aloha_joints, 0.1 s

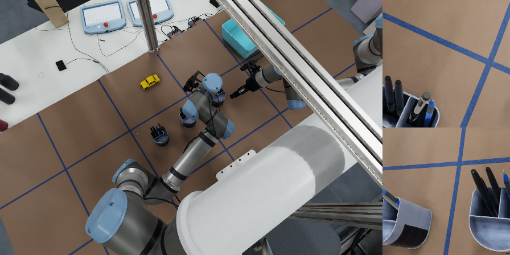R joints 30 -78 121 -57 103 74, 382 -152 220, 26 49 -83, 12 -87 -47, 32. L joints -29 -144 -98 -74 -99 -93, 453 10 198, 19 1 -98, 37 -93 6, 28. Camera 61 329 1361, 25 -17 -95, -56 -83 0
[-0.514, -2.506, -1.708, -1.285, -1.720, -1.626, 0.32, 0.529, -1.369, 2.113, -0.995, 1.789, 1.290, 0.37]

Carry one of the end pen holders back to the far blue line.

[-0.514, -2.506, -1.708, -1.285, -1.720, -1.626, 0.31, 0.471, -1.379, 2.101, -1.054, 1.652, 1.666, 0.37]
